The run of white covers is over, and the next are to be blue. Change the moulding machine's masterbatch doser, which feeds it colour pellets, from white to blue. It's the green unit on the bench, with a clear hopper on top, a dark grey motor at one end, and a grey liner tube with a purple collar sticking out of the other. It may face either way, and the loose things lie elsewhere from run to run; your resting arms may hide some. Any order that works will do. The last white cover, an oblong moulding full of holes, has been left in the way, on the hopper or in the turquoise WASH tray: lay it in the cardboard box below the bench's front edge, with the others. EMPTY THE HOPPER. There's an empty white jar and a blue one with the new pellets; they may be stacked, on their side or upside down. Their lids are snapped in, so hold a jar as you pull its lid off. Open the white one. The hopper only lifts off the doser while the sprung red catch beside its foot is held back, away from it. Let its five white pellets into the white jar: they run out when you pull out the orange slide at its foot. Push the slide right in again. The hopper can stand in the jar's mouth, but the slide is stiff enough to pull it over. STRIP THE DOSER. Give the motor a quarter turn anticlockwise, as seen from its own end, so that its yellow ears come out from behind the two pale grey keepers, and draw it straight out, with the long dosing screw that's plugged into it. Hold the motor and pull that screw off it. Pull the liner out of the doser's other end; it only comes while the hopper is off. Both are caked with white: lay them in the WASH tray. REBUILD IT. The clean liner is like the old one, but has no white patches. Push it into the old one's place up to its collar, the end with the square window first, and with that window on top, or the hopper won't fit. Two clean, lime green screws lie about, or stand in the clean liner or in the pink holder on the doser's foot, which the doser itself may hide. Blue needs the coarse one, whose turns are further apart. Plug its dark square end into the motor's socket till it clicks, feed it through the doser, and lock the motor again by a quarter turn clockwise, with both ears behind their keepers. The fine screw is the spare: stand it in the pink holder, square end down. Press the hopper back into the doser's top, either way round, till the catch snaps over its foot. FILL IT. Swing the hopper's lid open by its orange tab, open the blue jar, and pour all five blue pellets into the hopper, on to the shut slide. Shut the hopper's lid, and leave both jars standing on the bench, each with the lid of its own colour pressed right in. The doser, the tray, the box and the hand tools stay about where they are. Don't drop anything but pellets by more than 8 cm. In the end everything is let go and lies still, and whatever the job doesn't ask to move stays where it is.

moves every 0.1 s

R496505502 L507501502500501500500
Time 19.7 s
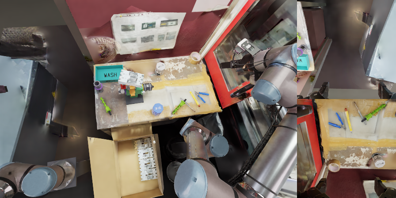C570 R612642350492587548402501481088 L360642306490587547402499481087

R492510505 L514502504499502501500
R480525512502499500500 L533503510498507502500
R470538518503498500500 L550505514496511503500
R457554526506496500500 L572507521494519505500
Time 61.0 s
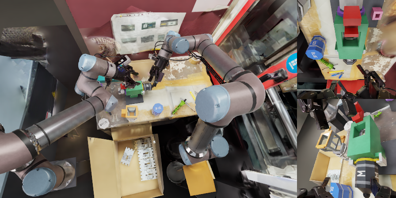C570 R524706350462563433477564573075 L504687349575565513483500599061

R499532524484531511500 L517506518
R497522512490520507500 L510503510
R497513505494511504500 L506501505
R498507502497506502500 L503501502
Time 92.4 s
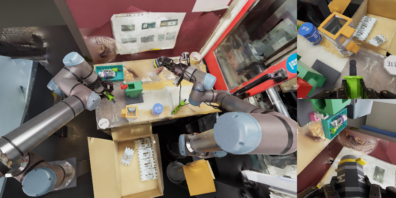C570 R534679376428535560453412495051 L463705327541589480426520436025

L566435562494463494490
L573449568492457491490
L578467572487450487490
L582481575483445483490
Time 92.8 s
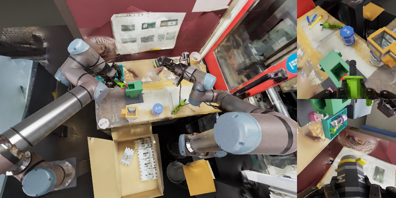C570 R534679376428535560453412495051 L480692343552585490453519414025

L583495573479443479490
L584504571475444476490
L578507561475452476490
L573506552477460477490
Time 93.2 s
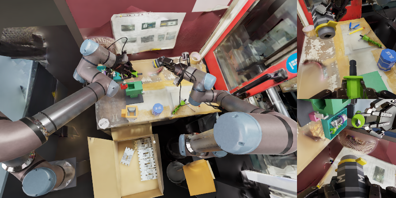C570 R534679376428535560453412495051 L499692360568573504499506400025

L559502538482471482490
L546498527487480487490
L531497516491488492490
L519497509495494495490
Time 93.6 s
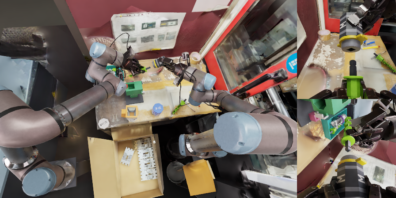C570 R534679376428535560453412495051 L511693367575566509518493402025

L510498504497497498490
L505498502
L503498501
L501499500
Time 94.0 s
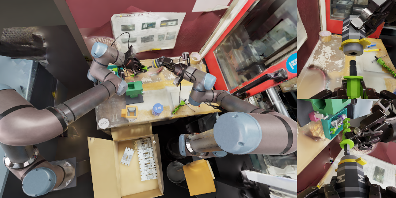C570 R534679376428535560453412495051 L513692368576564509520490403025

L501499500
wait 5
L499497501502501499490
L499493502504502499490
L504491503504502499490
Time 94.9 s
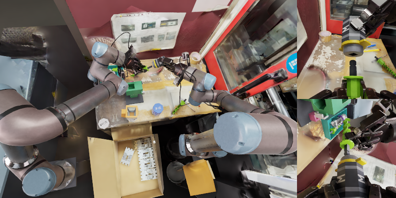C570 R534679376428535560453412495051 L514692368576564510520491402025

L508489504503502499490
L513487505
L516487505
L517490504
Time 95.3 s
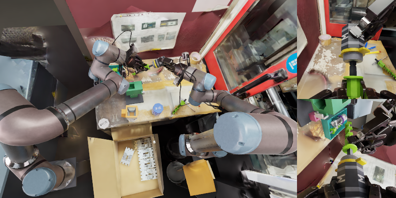C570 R534679376428535560453412495051 L515689369577563510519493402025

L517492504
L516491504
L516492504
L515493504
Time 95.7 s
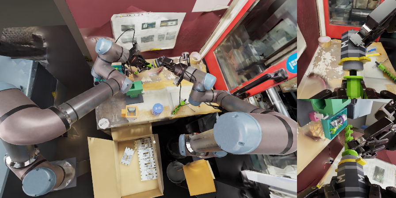C570 R534679376428535560453412495051 L519687370577564510519493402025

L515493504
L511494503
L508496502
L505498501
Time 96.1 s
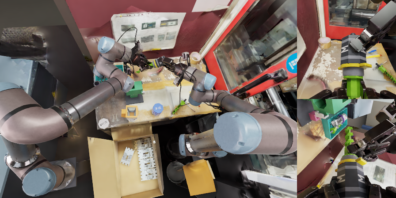C570 R535679376428535560453412495051 L522686371576564510519493402025

L504497500
L503497500
R498499499 L503497500
R498500499 L503497499
R498500499 L503498499
R498500499 L503498499
R498500499 L503498499
R498500499 L503498499
R498500498 L503498499
R498500498 L503498499
R498500498 L501498500500500500517
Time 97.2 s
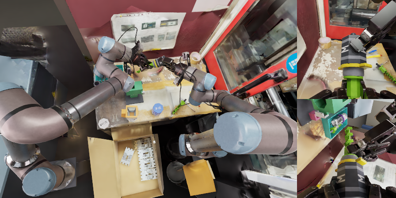C570 R535679376429535561453412495051 L522685371576564510519492402025

R498500498 L500499500500500500517
R498500498 L500499500500500500517
R498500499 L500499500500500500517
L494495499500500500511
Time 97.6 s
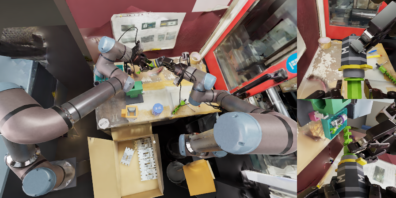C570 R535679376428535560453412495051 L523685371576564510519492402042

L488491499
L474479497501500500528
L462471494502501500528
R505497497499500500490 L444472489512506504528
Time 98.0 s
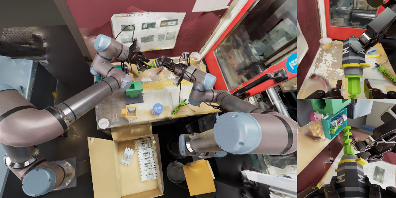C570 R534679376428535560453412495051 L518681371576564510519493402049

R510493495497501500490 L428477483522511507528
R527490487492502501490 L417492477536519512514
R542489479487504502490 L410506473547525517500
R557505471477506505490 L411517471554531522500
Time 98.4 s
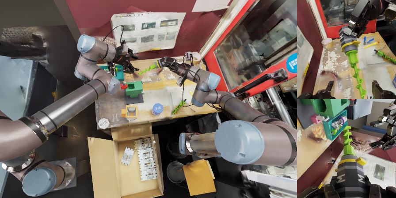C570 R538677374429537559453412499051 L502678367573566516508514401070

R567521466469509507490 L414524470558534525500
R564547465460512511490 L419528471558536529500
R558569465454514515490 L423530472558537532500
R543586468452515518490 L426531473556538535500
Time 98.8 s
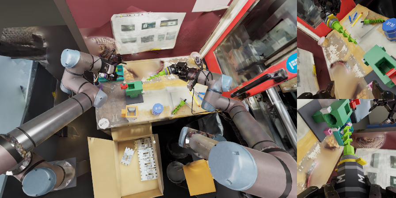C570 R555686366430550552462413532051 L479684360564570531470560426070

R530597472452516519490 L428532473554538537500
R512594476459515518490 L429532473552539540500
R499589480465513516490 L429533473550539542500
R490569484475510512490 L428535473548540545500
